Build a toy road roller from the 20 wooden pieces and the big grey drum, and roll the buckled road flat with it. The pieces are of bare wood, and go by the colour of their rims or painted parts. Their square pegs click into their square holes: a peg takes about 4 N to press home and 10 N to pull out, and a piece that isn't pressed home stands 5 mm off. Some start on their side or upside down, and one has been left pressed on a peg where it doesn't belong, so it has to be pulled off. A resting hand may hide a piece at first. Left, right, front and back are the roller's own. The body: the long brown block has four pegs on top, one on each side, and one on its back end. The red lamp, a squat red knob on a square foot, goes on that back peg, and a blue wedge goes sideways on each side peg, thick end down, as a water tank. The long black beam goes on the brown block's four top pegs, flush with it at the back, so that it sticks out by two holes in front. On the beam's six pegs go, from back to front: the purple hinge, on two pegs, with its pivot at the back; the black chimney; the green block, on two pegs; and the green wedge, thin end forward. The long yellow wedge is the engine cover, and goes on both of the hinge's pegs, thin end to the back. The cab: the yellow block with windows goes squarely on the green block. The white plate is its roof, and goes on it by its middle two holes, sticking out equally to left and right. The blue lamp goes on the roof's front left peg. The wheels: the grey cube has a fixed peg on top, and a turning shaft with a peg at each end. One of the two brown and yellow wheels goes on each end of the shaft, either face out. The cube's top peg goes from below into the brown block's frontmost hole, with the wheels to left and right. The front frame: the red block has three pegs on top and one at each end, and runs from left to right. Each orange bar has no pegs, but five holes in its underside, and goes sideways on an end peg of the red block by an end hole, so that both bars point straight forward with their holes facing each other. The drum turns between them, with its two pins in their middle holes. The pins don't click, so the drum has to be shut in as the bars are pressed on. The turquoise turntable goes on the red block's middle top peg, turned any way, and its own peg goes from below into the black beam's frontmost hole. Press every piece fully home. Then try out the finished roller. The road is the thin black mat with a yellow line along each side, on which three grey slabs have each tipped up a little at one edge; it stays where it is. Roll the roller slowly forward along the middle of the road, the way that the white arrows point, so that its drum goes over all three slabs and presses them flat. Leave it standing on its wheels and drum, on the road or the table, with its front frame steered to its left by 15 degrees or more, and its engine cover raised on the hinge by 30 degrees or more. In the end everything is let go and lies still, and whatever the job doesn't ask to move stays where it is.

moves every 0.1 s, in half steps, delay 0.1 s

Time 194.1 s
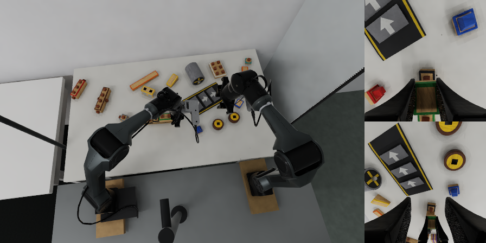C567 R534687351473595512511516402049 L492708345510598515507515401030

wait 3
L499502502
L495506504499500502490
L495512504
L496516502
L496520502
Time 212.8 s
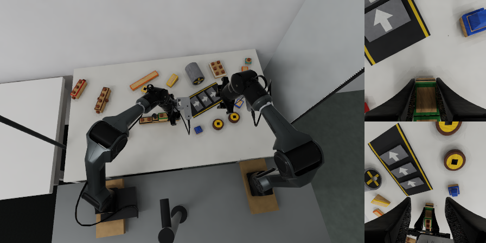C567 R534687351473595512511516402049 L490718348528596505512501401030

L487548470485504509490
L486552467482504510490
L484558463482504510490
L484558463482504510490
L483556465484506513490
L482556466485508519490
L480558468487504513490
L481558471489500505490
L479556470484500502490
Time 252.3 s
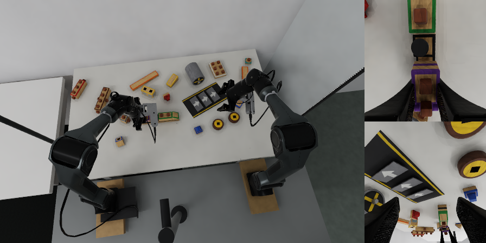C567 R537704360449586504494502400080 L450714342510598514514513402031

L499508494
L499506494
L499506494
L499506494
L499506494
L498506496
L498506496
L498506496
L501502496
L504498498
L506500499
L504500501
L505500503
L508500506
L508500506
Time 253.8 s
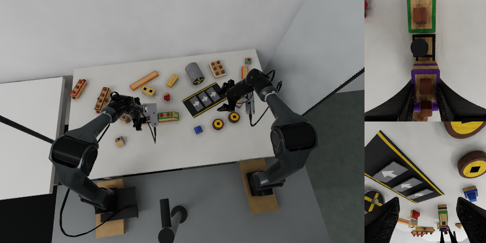C567 R537704360449586504494502400080 L450714342510598514514513402031

L510500507
L510502507498502506490
L511504505495502511490
L509506504492502516490
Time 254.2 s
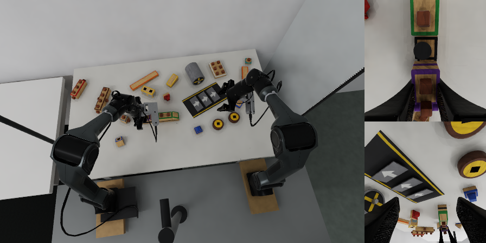C567 R537704360449586504494502400080 L451714344509599514514512402031

L506502502491500518490
L504502501487500516490
L503502499487500513490
L500502500485502509490
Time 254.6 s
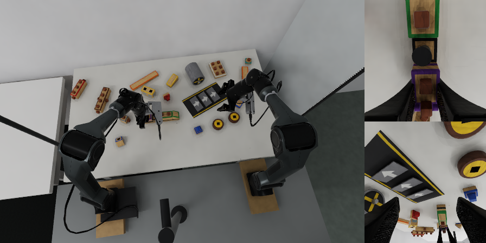C567 R537704360449586504494502400080 L452716344501600507514507401031

L497502498483502503490
L494516491483502503490
L494528484485502505490
L493530481488502504490
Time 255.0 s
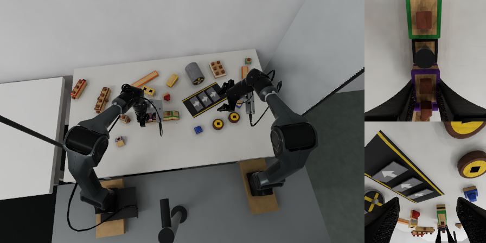C567 R537704360449586504494502400080 L452716345500600501513501401031

L490536479487502506490
L488540475486502507490
L487542472484502506490
L487542470484500506490
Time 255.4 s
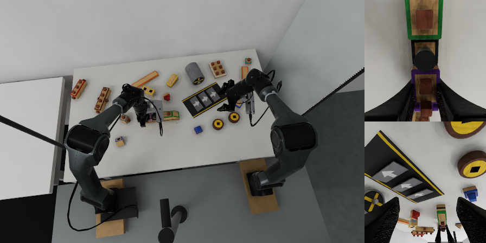C567 R537704360449586504494502400080 L452717345500600500513500401031

L486546467483502508490
L488546468485504512490
L488546468486506517490
L488546468489502509490
L489548469491498503490
L488546468484500499490
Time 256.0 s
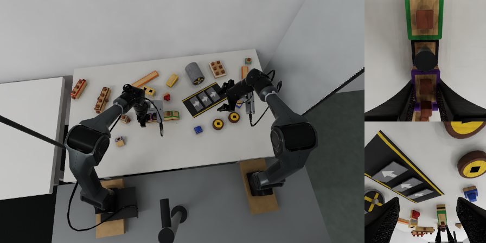C567 R537704360449586504494502400080 L452717344499600501514501401031

L486546467478500497490
L490546465474504502490
L490544465472508510490
L490546465477504516490
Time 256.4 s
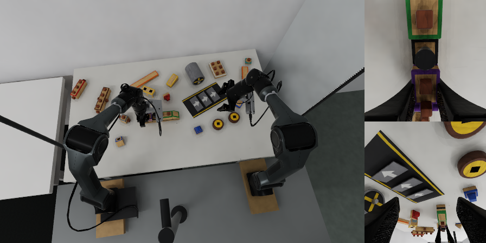C567 R537704360449586504494502400080 L452717345502600499514499401031

L487546465482500519490
L486546467487500513490
L486546467487500506490
L488546468485502505490
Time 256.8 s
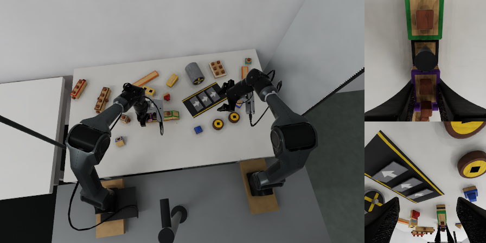C567 R537704360449586504494502400081 L452717345499600499514499401031

L486546467485502505490
L488546468485502505490
L488546468485502505490
L489546466484502506490
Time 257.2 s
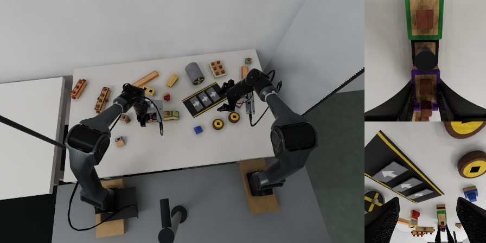C567 R537704360449586504494502400081 L452717345499600499514499401031

L489546466484502506490
L489546466484502506490
L488546468484502506490
R494504491506488494500 L489532476488502504490
R486508481510474488500 L493518486493500503490
R482512476515462484500 L497506493497500501490
R480510480519458482500 L499494502501500498490
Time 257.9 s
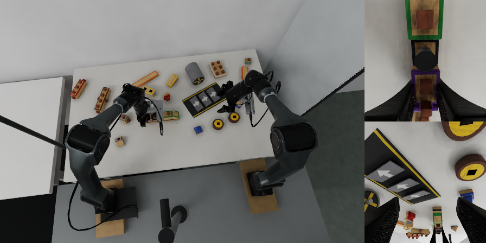C567 R536706358451587502502503400081 L452717345499600499514500401031

R483508482522458481500
R484508485522458481500
R484508485522456481500 L500498500500500500520
R486508486524456482500 L500498500500500500519
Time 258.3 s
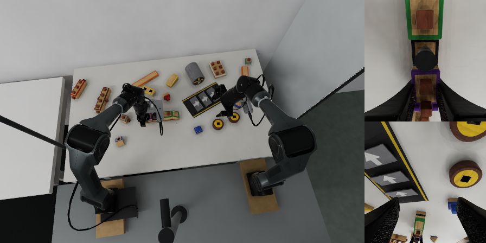C567 R533707353459591499526511404081 L452717345500600499514499401032

R486506486524456482500 L500472500500500500516
R486506488523456484500 L497442498
R485504490523456484495 L498418496
R487504491523454484495 L496402492
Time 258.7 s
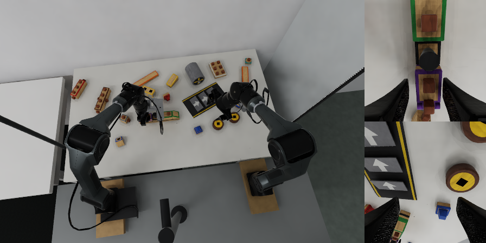C567 R530709349466594499549517415080 L453714346500600500514500401049

R487504491524454482493 L497426491
R486502493523456484495 L495456489
R486502493524456485492 L494476491
R486502493524456485494 L496484492
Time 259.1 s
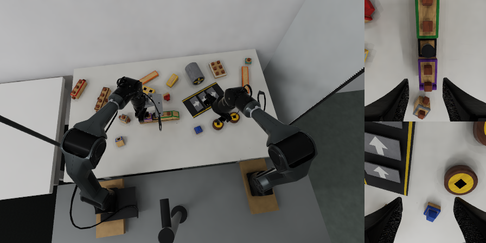C567 R528710345474596500570519431071 L453705346500600500514500401049

R484500495524456485492 L496484495
R483500496523456487495 L496484495
R483500496525454488493 L498484496
R483500496525454488495 L497490498
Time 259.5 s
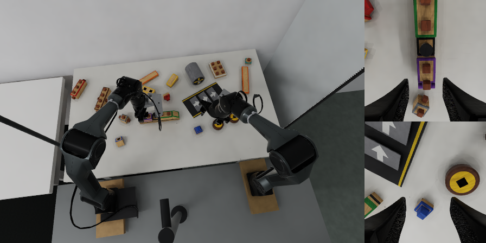C567 R525710342480598502585519451062 L453704345500600500514499401049

R483498496525454488492 L498496499
R482496498525454488494
R479496498525454488500
R479496498525454488500
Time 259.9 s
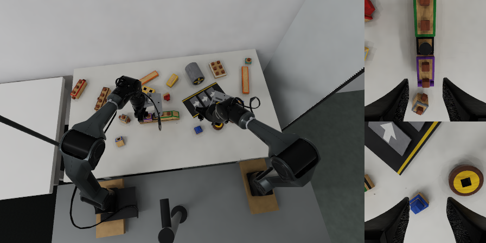C567 R523711338484599506595517474053 L452703345500600500514500401049

R478496497525454488500
R479496496525454490500
R478496497525454490500
R476496496525454490500
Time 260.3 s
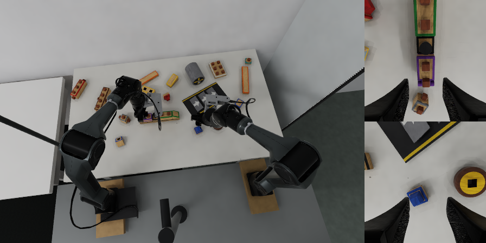C567 R521711334488599510599512499053 L452703345500600500514500401049

R477496499524456492500
R478494500522460493500
R479494503520466494500
R481494504520470494500
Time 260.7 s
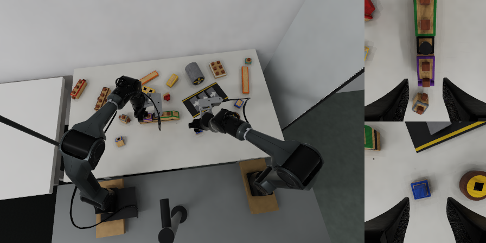C567 R518711331490598515597506524053 L452703345500600500514500401049

R481494504519470496500
R481494504519470496500
R480494506518472498500
R483492511514482500500
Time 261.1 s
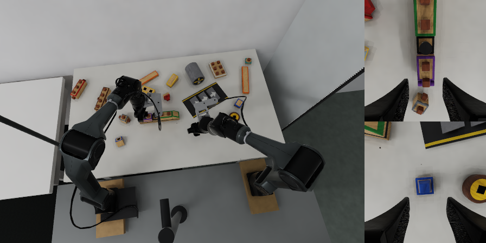C567 R517711329491598518594502535053 L452703345500600500514500401049

R486492514513488502500
R486492517511494502500
R486494517511494502500
R488494518511494502500
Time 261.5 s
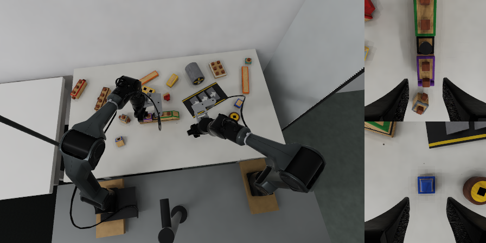C567 R517711328491598519592501539053 L452703345500600500514500401049

R488494518511494502500
R488496514508496503500
R492498509506498502500
R495500504
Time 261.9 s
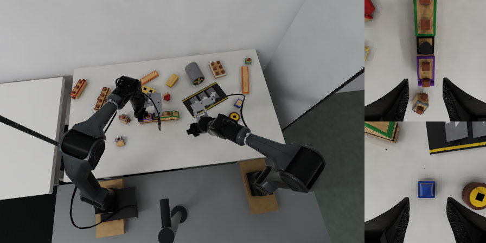C567 R516710330490597523591500542053 L452703345500600500514500401049

hold
hold
hold
hold
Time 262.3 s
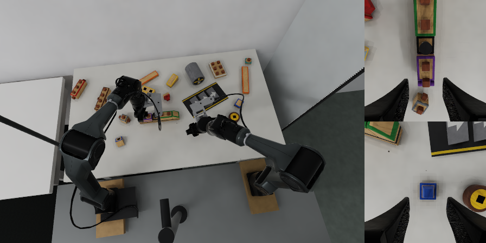C567 R515710330489597524591500542053 L452703345500600500514500401049

R499524504
R498542506
R500546507
R500540507
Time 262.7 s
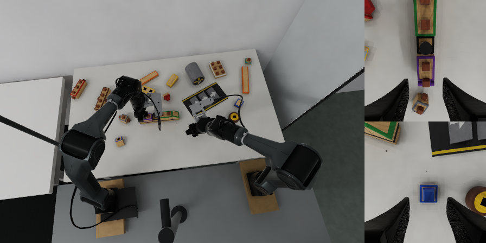C567 R515714331490597523591500542053 L452703345500600500514500401049

R500532507
R500528507
R501524506
R501516506
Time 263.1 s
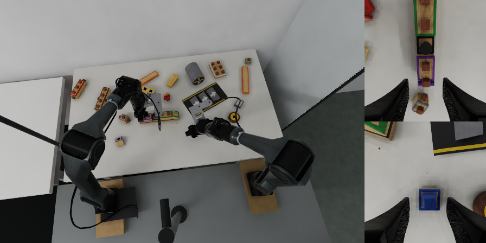C567 R515719332490597523590499543053 L452703345500600500514500401049

R502514504
R502514504
R504516505
R504512505
